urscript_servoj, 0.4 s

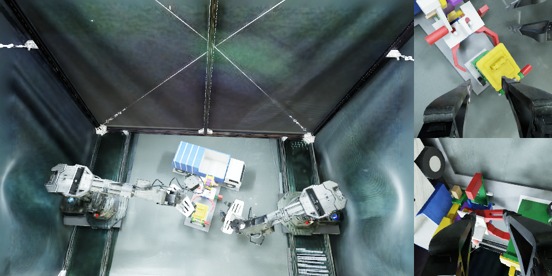R joints 19 5 33 -47 54 -113, 4 -94 97, 52 31 -80, -84 36 -41, 32. L joints -4 -4 23 12 44 -56, -4 51 177, 10 -48 -87, -72 -63 27, 38. Camera -218 11 1257, 44 -2 -90, 3 -100 3
servoj([0.3362, 0.0869, 0.5740, -0.8211, 0.9458, -1.9720]) # right
rq_move(125) # right
servoj([-0.0733, -0.0763, 0.3932, 0.2024, 0.7609, -0.9734]) # left
rq_move(100) # left

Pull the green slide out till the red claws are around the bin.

servoj([0.1632, 0.0385, 0.7385, -0.9211, 0.6446, -1.8911]) # right
servoj([-0.0818, -0.1696, 0.5623, 0.2699, 0.5382, -0.8716]) # left
rq_move(99) # left
